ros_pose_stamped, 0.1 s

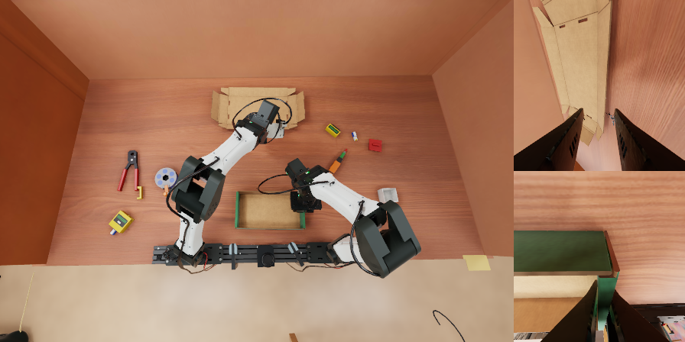R 153 -142 26, -23 -2 -97, -2 -100 3, 10. L 467 20 80, 55 -1 -83, -83 2 -55, 41. Camera 39 25 878, 30 0 -95, -1 -100 0
right_pose: {position: {x: 0.1529, y: -0.1420, z: 0.0264}, orientation: {x: 0.993, y: -0.013, z: -0.115, w: 0.012}}
right_gripper: {position: 0.0100}
left_pose: {position: {x: 0.4674, y: 0.0196, z: 0.0805}, orientation: {x: -0.669, y: 0.685, z: -0.205, w: 0.202}}
left_gripper: {position: 0.0414}

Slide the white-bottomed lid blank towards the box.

right_pose: {position: {x: 0.1374, y: -0.1418, z: 0.0233}, orientation: {x: 0.991, y: 0.002, z: -0.135, w: 0.009}}
right_gripper: {position: 0.0218}
left_pose: {position: {x: 0.4925, y: 0.0218, z: 0.0546}, orientation: {x: -0.678, y: 0.675, z: -0.212, w: 0.202}}
left_gripper: {position: 0.0420}
